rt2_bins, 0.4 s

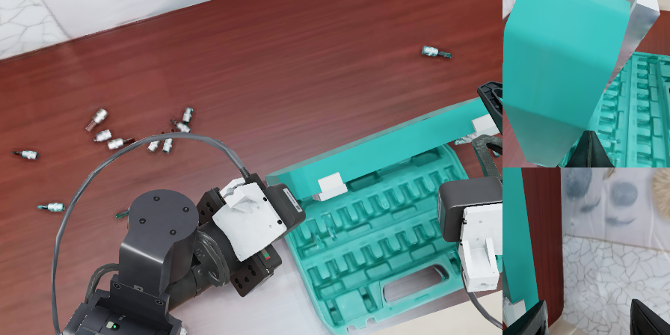R 239 -236 321, 85 18 -50, 50 4 86, 55. L 250 -73 150, 25 -86 -44, -96 -29 1, 0. Camera 142 -6 769, 26 -7 -96, -29 -96 -1

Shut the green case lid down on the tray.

0 128 127 129 127 128 126 112 124 127 126 128 128 128 255
